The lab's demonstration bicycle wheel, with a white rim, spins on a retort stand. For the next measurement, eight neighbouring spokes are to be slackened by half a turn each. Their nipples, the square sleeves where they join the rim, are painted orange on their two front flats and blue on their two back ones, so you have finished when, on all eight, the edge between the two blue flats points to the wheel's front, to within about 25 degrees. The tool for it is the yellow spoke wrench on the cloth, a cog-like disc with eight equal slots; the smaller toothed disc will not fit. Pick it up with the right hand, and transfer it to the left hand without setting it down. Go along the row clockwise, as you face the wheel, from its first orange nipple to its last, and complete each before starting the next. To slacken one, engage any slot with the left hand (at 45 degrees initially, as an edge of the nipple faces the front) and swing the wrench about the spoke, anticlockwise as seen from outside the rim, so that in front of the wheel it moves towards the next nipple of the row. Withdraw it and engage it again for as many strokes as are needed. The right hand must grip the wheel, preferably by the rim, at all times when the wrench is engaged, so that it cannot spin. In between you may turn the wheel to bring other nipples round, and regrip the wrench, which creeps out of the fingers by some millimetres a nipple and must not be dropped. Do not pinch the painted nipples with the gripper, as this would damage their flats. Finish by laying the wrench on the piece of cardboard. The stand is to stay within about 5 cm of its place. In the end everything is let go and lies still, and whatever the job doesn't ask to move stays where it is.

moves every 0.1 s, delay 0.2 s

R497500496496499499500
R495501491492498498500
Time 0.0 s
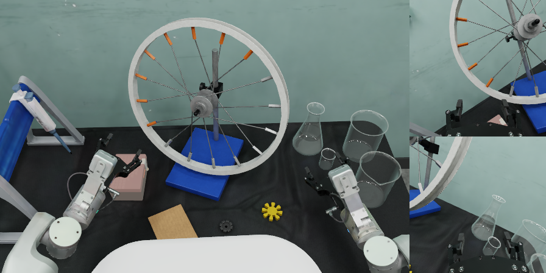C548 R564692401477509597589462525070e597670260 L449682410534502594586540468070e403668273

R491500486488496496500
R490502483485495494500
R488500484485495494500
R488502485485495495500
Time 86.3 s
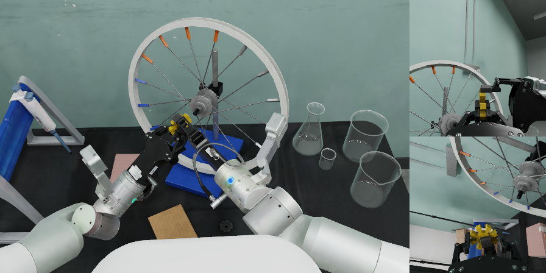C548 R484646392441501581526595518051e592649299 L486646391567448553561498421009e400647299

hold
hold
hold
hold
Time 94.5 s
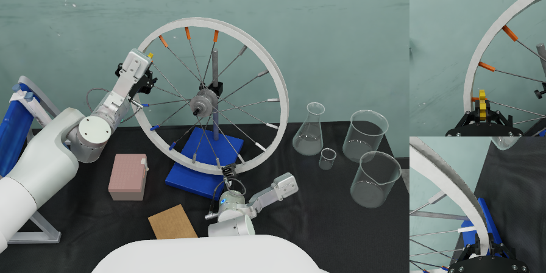C548 R513706410507539592536585461014e563666295 L464645442528513595581549470009e406630312

L502499500485492509492
L502499500485492510492
L502499501485492510492
L502500501485491509492
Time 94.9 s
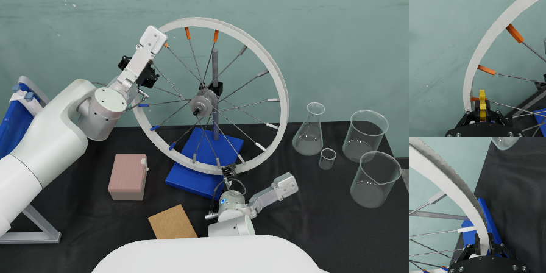C548 R513706410507539592536585461014e563666295 L464645442515533593579552468009e410624315

L502500501485491509492
L502500501485491509492
L502500502485491509492
L502501502484491509492
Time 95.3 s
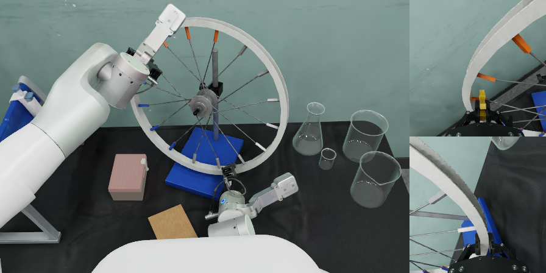C548 R513706410507539592536585461014e563666295 L465644442499553585577554467009e423615321

L502500501484491510492
L501499501490494507492
L500500501495496505492
L500500501496497503492e531489497
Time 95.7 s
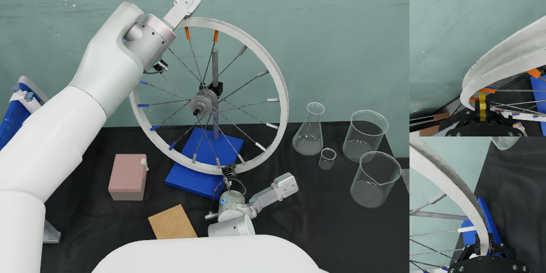C548 R513706410507539592536585461014e563666295 L466644442484568571575555464009e441606325

L500500501496497503492e538492496
L499500500499499502492
L499500500503501500492
L499500499504503498492
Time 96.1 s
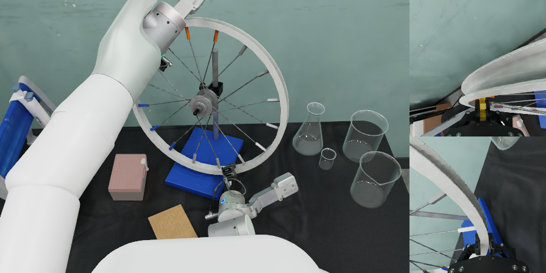C548 R513706410507539592536585461014e563666295 L466644442479571568574556464009e450603325

L500499499503503497492
L501500497504503496492
L501499497506504496492
L502499496506505495492e466503497
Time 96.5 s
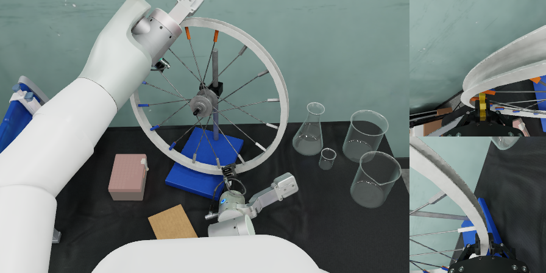C548 R513706410507539592536585461014e563666295 L465643442484567572575556465009e440604325

L502498495506504495492e470500496
L498496494511506495492
L498496493514508493492
L496503491513509491492
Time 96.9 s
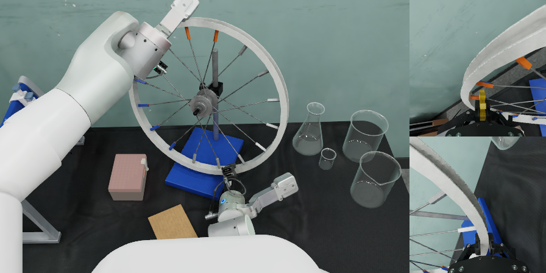C548 R513706410507539592536585461014e563666295 L466641440495556583576555467009e424607322

L497503492513509491492
L495505494513508492492
L496507495513508492492
L496509496513508492492
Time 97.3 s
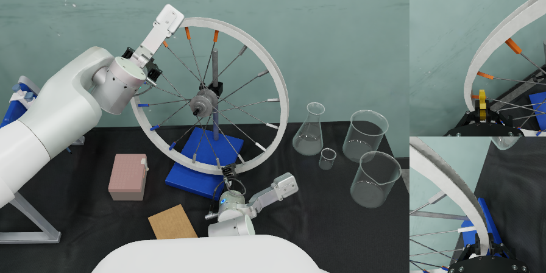C548 R513706410507539592536585461014e563666295 L465641438510540591578553468009e410613317

L495510497513508492492
L495511497512508492492
L494511497512508492492
L495512498512508492492
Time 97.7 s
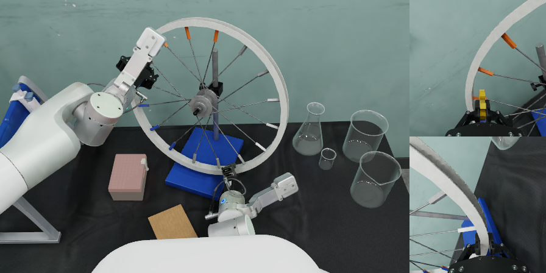C548 R513706410507539592536585461014e563666295 L464642437524519595581551469009e402620311

L494513499512507492492
L494512499513507492492
L495512500513508492492
L496513501512508493492
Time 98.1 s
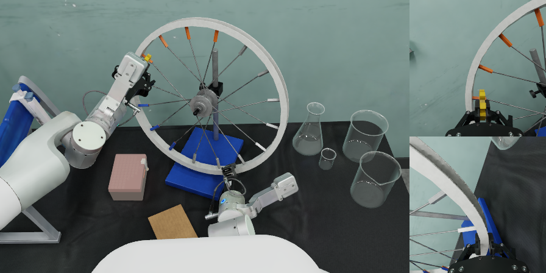C548 R513706410507539592536585461014e563666295 L463643436536496593583548470009e401627309

L496512501512507493492
L497510502513508492492
L497510503513508492492
L497509506510505493492
